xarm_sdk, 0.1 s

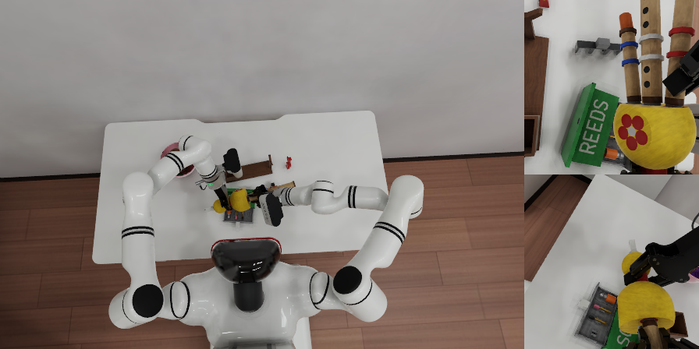R 304 -18 187, 20 58 -79, 88 24 41, 16. L 299 76 146, -31 -20 -93, -93 -15 35, 30. Camera 42 -31 1300, 30 -2 -95, -6 -100 0
right.set_servo_cartesian([303.9, -17.6, 186.8, 152.7, -27.7, 118.6])
right.set_gripper_position(224)
left.set_servo_cartesian([299.0, 76.5, 145.6, 159.6, -8.1, -78.1])
left.set_gripper_position(410)

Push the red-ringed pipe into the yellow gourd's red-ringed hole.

right.set_servo_cartesian([302.7, -15.3, 188.0, 152.4, -28.2, 119.3])
right.set_gripper_position(412)
left.set_servo_cartesian([298.2, 72.9, 147.2, 159.3, -8.7, -78.0])
left.set_gripper_position(0)
